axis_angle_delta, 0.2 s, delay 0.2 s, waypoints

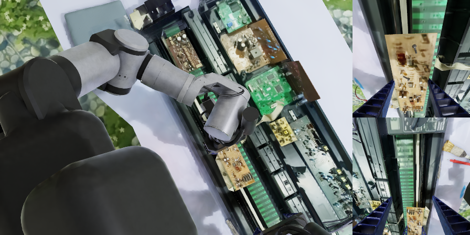R 333 -220 161, 7 9 -99, -100 0 -7, 77. L 332 19 93, 0 -18 -98, 100 0 1, 62. Camera 151 -15 1227, 8 15 -99, 89 -45 0

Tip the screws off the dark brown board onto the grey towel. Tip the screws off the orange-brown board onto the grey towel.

right position: 0.0 0.1 0.0; rotation: 0.21 -0.52 -0.83 0.6; gripper: 7.9
left position: -4.4 10.2 0.2; rotation: -0.04 0.09 -1.00 5.9; gripper: 2.2
